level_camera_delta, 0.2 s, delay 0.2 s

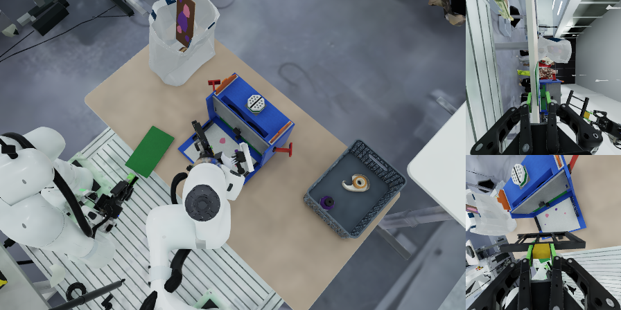R -62 883 264, 1 84 54, 39 50 -78, 35. L -384 1172 263, 49 1 87, 0 -100 2, 31. Camera 1183, 0 96 29, 100 0 0

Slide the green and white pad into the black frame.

R500500500500500500465 L502507499502502499501
